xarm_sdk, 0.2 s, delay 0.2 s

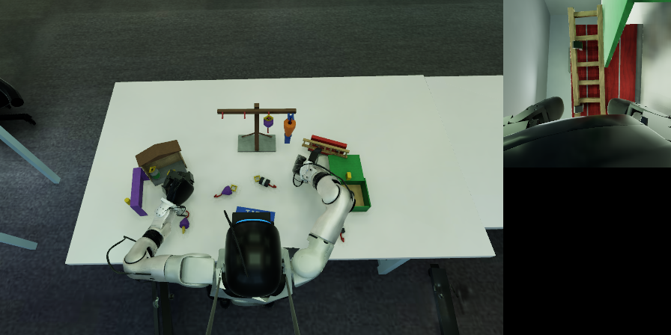R 429 -233 71, 83 -55 0, 1 1 -100, 44, tips -30 60 130, -31 111 124, -56 44 53. L 344 279 68, 75 51 -43, 56 -83 1, 27, tips 23 66 122, 29 104 124, 53 41 49. Camera -126 -10 995, 48 1 -88, 0 -100 -2
right.set_servo_cartesian([428.7, -232.9, 70.7, -89.8, 0.7, -123.6])
right.set_gripper_position(388)
right.move_thumb(-30.4, 59.7, 129.7)
right.move_index(-31.2, 111.3, 124.4)
right.move_middle(-56.1, 43.8, 53.1)
left.set_servo_cartesian([343.6, 279.2, 68.4, 179.0, -64.5, 35.3])
left.set_gripper_position(239)
left.move_thumb(23.4, 65.6, 121.9)
left.move_index(28.6, 104.1, 123.8)
left.move_middle(52.8, 40.5, 48.7)

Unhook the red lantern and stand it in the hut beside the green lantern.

right.set_servo_cartesian([428.8, -232.6, 70.7, -89.8, 0.7, -123.5])
right.set_gripper_position(431)
right.move_thumb(-30.2, 60.5, 129.7)
right.move_index(-31.1, 111.0, 124.3)
left.set_servo_cartesian([374.1, 295.0, 64.3, 180.0, -63.4, 34.6])
left.set_gripper_position(115)
left.move_thumb(23.4, 65.4, 121.9)
left.move_index(28.8, 104.6, 123.9)
